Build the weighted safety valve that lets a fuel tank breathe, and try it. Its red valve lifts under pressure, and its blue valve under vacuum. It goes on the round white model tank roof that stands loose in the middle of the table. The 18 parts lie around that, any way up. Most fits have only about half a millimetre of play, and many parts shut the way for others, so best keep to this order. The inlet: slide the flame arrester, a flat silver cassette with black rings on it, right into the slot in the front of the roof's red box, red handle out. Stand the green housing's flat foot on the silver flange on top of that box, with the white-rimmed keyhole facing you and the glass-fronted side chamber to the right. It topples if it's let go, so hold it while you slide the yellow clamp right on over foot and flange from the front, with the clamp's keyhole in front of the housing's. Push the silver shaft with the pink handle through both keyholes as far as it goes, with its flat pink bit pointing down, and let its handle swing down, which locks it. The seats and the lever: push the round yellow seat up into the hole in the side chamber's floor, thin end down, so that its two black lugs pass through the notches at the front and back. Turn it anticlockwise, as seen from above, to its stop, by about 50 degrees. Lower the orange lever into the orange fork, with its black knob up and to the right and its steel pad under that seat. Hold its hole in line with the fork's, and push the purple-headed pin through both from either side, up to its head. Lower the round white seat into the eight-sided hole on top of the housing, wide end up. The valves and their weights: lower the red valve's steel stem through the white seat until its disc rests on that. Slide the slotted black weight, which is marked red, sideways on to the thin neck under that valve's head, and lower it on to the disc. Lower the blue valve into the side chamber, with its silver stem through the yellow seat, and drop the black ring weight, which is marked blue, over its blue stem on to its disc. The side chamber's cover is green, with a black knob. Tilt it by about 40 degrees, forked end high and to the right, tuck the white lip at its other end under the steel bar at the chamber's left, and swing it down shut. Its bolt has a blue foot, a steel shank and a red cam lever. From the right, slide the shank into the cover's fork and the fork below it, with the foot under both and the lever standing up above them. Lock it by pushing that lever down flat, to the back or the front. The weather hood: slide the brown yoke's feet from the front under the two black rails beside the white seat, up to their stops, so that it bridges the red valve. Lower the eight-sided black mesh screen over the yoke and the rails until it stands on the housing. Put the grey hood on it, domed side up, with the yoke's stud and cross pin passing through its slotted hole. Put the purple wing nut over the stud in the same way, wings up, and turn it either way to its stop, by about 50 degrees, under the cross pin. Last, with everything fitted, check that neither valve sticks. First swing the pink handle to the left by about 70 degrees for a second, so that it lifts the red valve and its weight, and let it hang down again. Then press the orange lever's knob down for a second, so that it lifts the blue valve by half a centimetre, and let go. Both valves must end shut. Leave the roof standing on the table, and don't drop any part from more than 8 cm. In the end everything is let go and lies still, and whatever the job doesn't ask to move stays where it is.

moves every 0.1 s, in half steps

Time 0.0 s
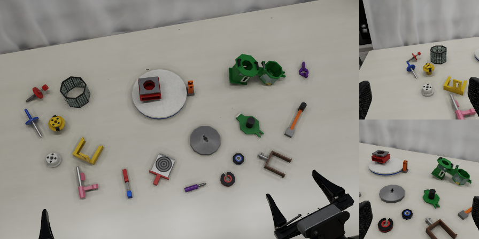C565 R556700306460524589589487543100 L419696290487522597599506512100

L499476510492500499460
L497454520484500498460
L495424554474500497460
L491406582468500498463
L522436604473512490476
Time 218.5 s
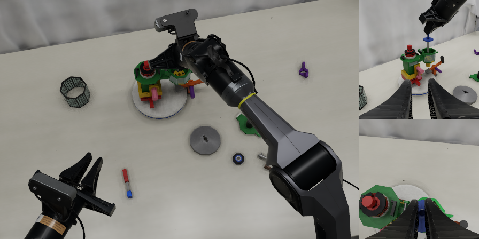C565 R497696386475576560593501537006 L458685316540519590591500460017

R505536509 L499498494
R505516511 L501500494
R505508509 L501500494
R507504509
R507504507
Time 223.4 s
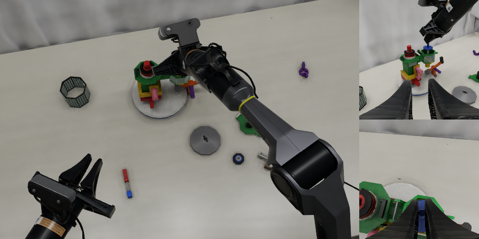C565 R498703387474575561593502537006 L457685315540518590591500459017

R494522497
R494522497
R494524499
R494524499
R494524499
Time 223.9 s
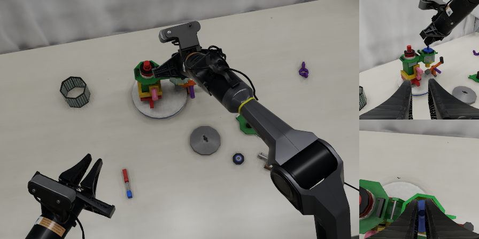C565 R499705387474575561593502536006 L457685315540518590591500459017

R494528499
R494530499
R494530499
R494532499
R494534499
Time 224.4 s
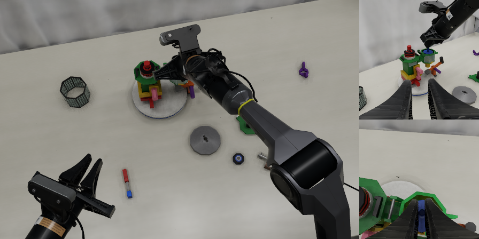C565 R499708387474575561593502536006 L457685315540518590591500459017

R494532499
R494532499
R496534499
R496532499
R496528499
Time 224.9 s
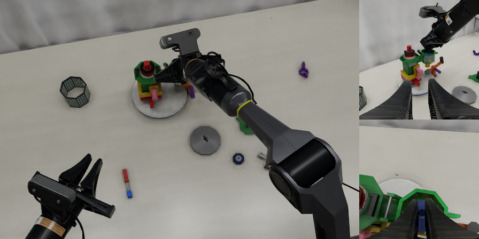C565 R499711387474575561593502536006 L457685315540518590591500459017

R496522499
R496518499
R494518499
R496514499
R498508500
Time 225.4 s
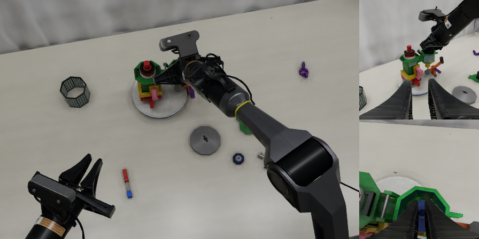C565 R498713387475575561593502536006 L457685315540518590591500459017

hold
hold
hold
R498498500500500500514
R498498500500500500511
R498498500500500500507
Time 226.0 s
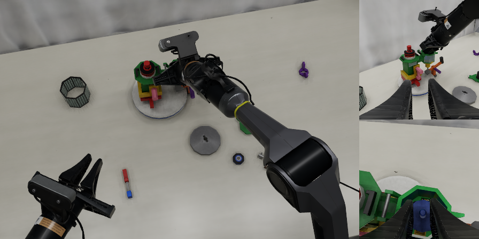C565 R498714387475575561593502537016 L457685315540518590591500459017

hold
hold
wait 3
R507490491
R514480484
R524468475500502498500
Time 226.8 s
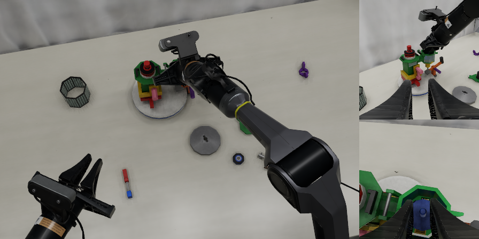C565 R499712386475575561593502537016 L457685315540518590591500459017

R531454468
R559460484511504495500
R583470501517506492500
R608482508524504489500
R626486511528502488500
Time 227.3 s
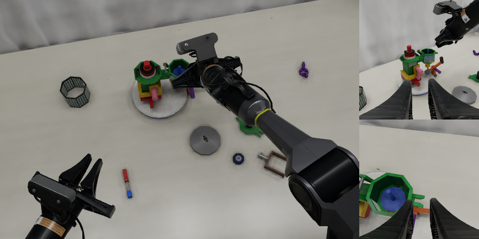C565 R512707384481571567594493535016 L457685315540518590591500459017

R629494489526494487500
R625504468524486487500
R605520437515476490500
R588532415509472495500
R564540396500468498500
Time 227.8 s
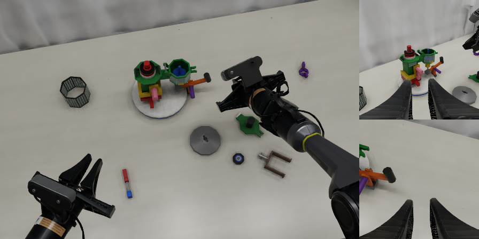C565 R536712373477566572588482544016 L457685315540518590591500459017

R548546385494468501500
R531550377488468502500
R521552372483470506500
R514552369479472507500
R510552366477476509500
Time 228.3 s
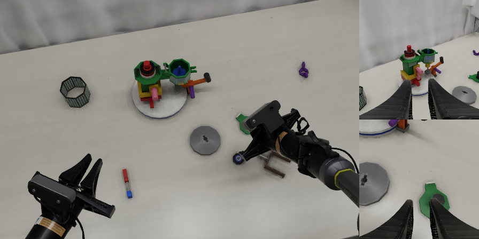C565 R542723348462572558576489564016 L457685315540518590591500459017

R505552376477480509500
R500552381477480509500
R494544427485488506500
R490538466493492505500
R493528493
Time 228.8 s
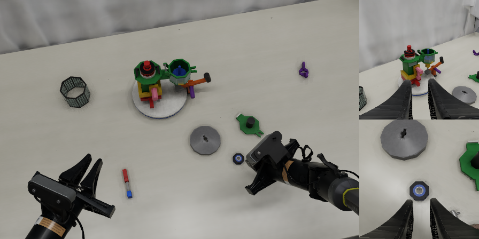C565 R542732332454576545569499572016 L457685315540518590591500459017

R494524497
R497516496
R497510492
R497508490
R497506490
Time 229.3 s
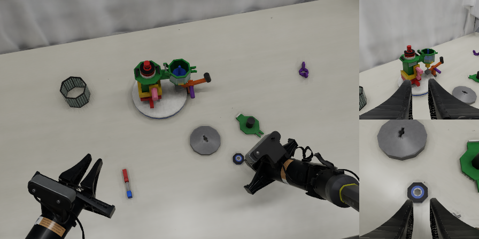C565 R542734333454576546570499572016 L457685315540518590591500459017

R499506490
R499506490
R499506492
R499504496
hold
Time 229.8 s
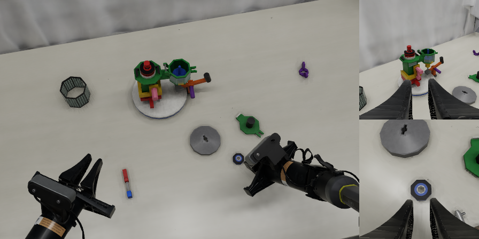C565 R541734331453576545570500572016 L457685315540518590591500459017

hold
hold
R495506505502502498530
R490510513502502498530
R488514517502502498517
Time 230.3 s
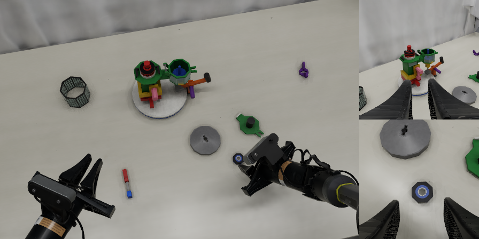C565 R540736332453576545570501571044 L457685315540518590591500459017

R487516518
R487518524
R484520528
R480522532
R478522531
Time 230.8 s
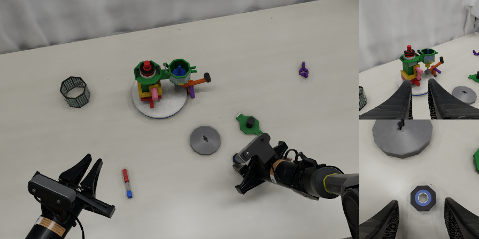C565 R538742334455577545571501571045 L457685315540518590591500459017

R482516526
R487510518
R492500513
R494496511
R494492511
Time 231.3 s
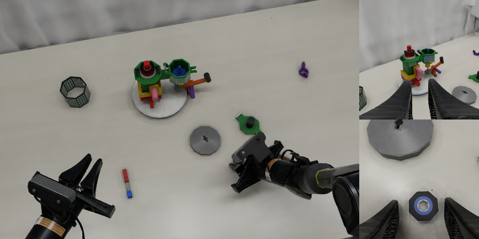C565 R536745336455577545571500571045 L457685315540518590591500459017

R494494511
R495494509
R495492509
R497494510
R497496506
R497496504
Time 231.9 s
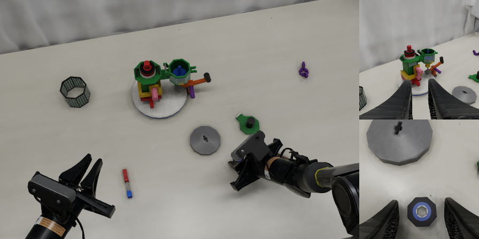C565 R536744337454576546571500571045 L457685315540518590591500459017

hold
hold
R500500500500502500460
R502500500500502500460
R502500500500500500470
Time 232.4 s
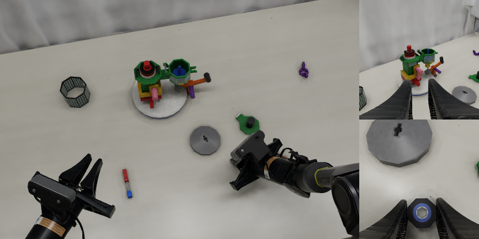C565 R535744337454576546571500570028 L457685315540518590591500459017

R502500498500500500474
R500500498500500500474
R500500498500500500474
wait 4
R500490498
R502482498
R504464499
R506454499498502498490
R509432536512510489490
